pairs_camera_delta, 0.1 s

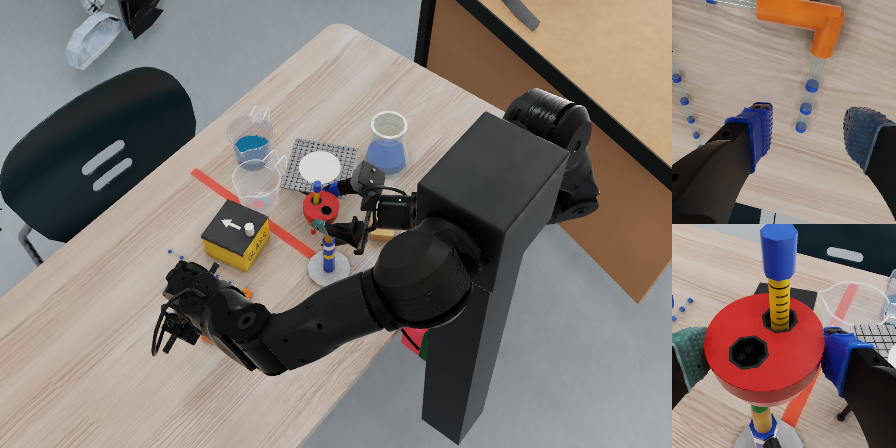R -22 -26 1243, -94 -3 35, 22 -81 54, 62. L -245 164 1270, -18 36 92, -43 81 -40, 41. Camera 1206, 1 -56 -83

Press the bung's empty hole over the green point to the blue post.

R: position x=+6 y=+13 z=+16 rotation rx=-1.1 ry=+2.2 rz=-2.1 grip=-40 | L: position x=+0 y=+0 z=+0 rotation rx=+0.0 ry=+0.0 rz=-0.1 grip=+1
